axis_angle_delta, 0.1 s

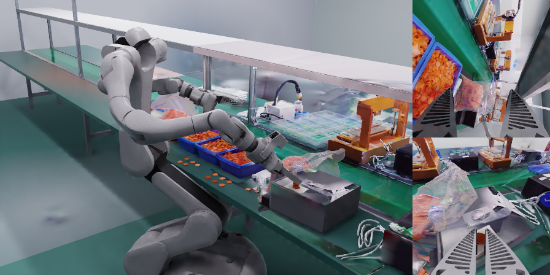R 720 -154 155, 61 44 -66, 59 -81 0, 17. L 371 246 257, 94 -3 -34, 34 1 94, 119. Camera 908 -1672 869, -32 88 -34, 94 34 0

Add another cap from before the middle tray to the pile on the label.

right position: 0.0 0.2 -0.3; rotation: 0.64 0.04 0.76 0.3; gripper: 1.6
